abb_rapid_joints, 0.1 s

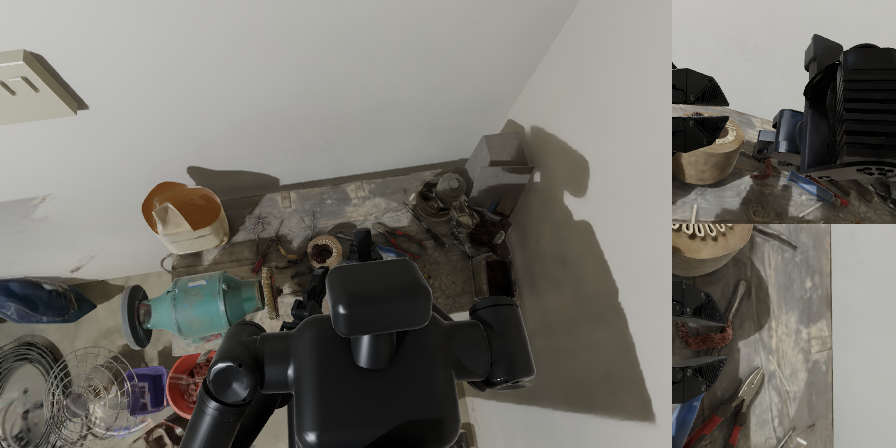R joints 5 -15 42 -113 -43 40 -59, 354 -40 39, 64 -4 -76, 2 -100 7, 33. L joints 53 26 -21 -129 -64 7 10, 249 80 150, 88 -36 -30, -42 -31 -85, 10. Camera -33 58 1377, 32 -1 -95, -6 -100 0
T_ROB_R: MoveAbsJ [4.8,-15.5,41.5,-112.7,-43.0,39.6,-59.4], vmax, fine, tool0;
T_ROB_R: g_MoveTo 33.1;
T_ROB_L: MoveAbsJ [52.6,26.0,-20.8,-128.8,-64.5,7.1,9.9], vmax, fine, tool0;
T_ROB_L: g_MoveTo 9.7;

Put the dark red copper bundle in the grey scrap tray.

T_ROB_R: MoveAbsJ [3.0,-17.0,43.7,-110.7,-44.8,36.6,-59.9], vmax, fine, tool0;
T_ROB_R: g_MoveTo 34.0;
T_ROB_L: g_MoveTo 10.0;
